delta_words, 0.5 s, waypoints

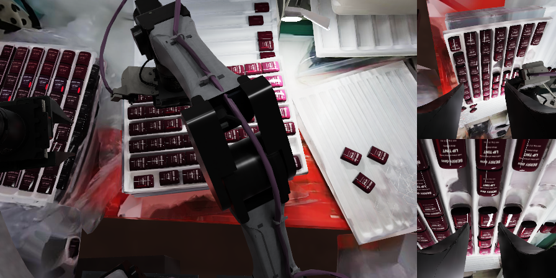R -49 637 356, -2 100 6, -15 -6 99, 34. L -249 485 201, -5 96 26, -10 -27 96, 49. Camera 800, -3 93 38, 100 4 0

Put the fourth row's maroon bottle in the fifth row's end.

R left 23 down 24 away 7 tipnear 2 cw 3 L open 1
